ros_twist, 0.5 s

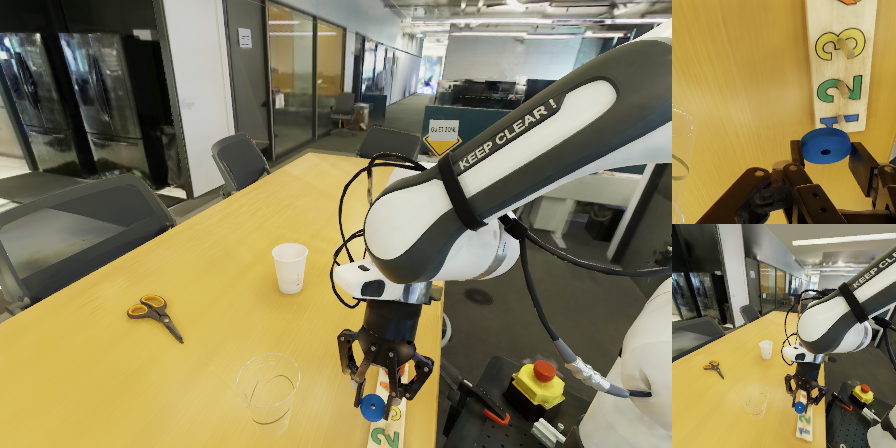R 280 167 91, -11 32 -94, -95 -32 0, 37. Camera 118 447 532, 60 -67 -44, -73 -68 4

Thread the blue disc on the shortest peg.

twist: {linear: {x: -0.038, y: 0.017, z: -0.046}, angular: {x: 0.20, y: 0.09, z: 0.30}}
gripper: {position: 0.001}
